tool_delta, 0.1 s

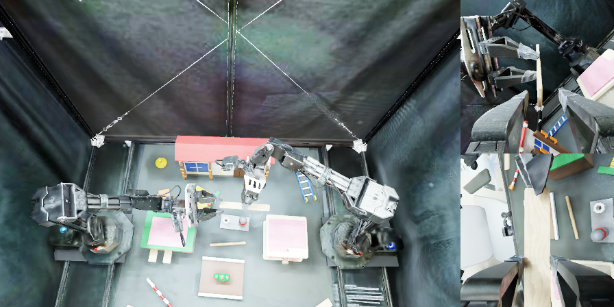R 65 944 277, -32 77 -55, 19 62 76, 25. L -13 968 278, 98 -14 -10, 5 77 -64, 34. Camera 1238, 2 90 43, 100 -2 0

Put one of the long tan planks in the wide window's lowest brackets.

R500500500500500500489 L502496504501501501492
